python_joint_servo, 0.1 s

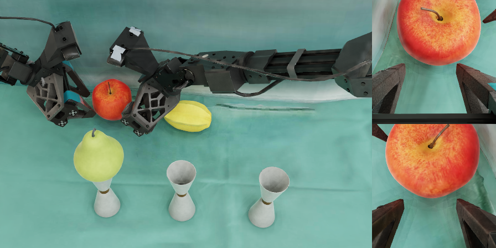R joints -29 43 -15 10 23 -15, 288 107 34, 24 59 -77, 93 -36 1, 51. L joints 58 10 44 -87 23 117, 299 195 43, 25 -60 -76, -93 -37 -1, 50. Camera -295 -19 715, 63 2 -78, 4 -100 0
right.servo_j([-0.500, 0.752, -0.257, 0.174, 0.395, -0.259])
right.gripper.move(0.051)
left.servo_j([1.010, 0.176, 0.765, -1.516, 0.399, 2.038])
left.gripper.move(0.050)

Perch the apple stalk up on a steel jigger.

right.servo_j([-0.501, 0.795, -0.293, 0.170, 0.390, -0.261])
right.gripper.move(0.050)
left.servo_j([0.988, 0.238, 0.763, -1.629, 0.385, 2.133])
